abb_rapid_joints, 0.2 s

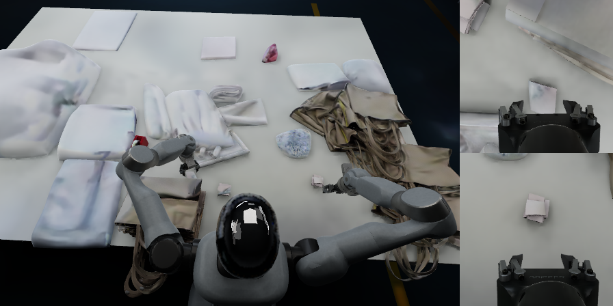R joints 82 35 -160 103 124 -29 4, 413 -483 142, 25 -1 -97, 0 -100 1, 68. L joints 151 56 -72 -71 1 -26 47, 549 275 32, 0 1 -100, -44 90 1, 71. Camera -155 41 1343, 55 1 -84, 3 -100 2
T_ROB_R: MoveAbsJ [82.2,34.6,-160.1,102.8,124.1,-29.5,4.4], vmax, fine, tool0;
T_ROB_R: g_MoveTo 67.8;
T_ROB_L: MoveAbsJ [151.3,55.8,-72.2,-70.7,0.9,-26.3,47.0], vmax, fine, tool0;
T_ROB_L: g_MoveTo 70.8;

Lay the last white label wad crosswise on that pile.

T_ROB_R: g_MoveTo 68.9;
T_ROB_L: MoveAbsJ [152.0,56.1,-72.1,-70.3,1.3,-26.2,46.5], vmax, fine, tool0;
T_ROB_L: g_MoveTo 70.0;
